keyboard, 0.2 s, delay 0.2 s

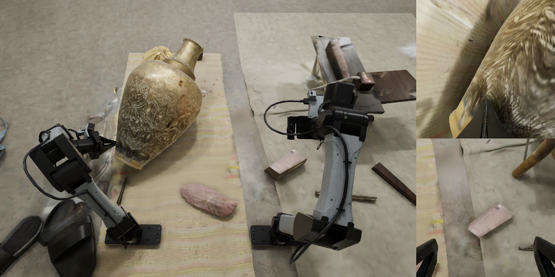R 305 642 408, 1 88 47, 100 0 -3, 98. L -394 860 484, 68 58 45, 47 -82 33, 0. Camera 950, 0 86 51, 100 0 0

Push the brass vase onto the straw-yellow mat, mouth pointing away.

L> f3 s1
